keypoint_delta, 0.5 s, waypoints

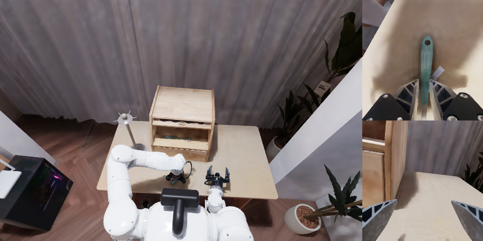R 266 1098 508, 22 21 95, 97 -16 -19, 86. L 5 1181 474, 7 100 4, -58 1 81, 12. Camera 1198, 1 77 64, 100 -2 0

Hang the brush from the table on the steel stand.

L357390480605465543596458568
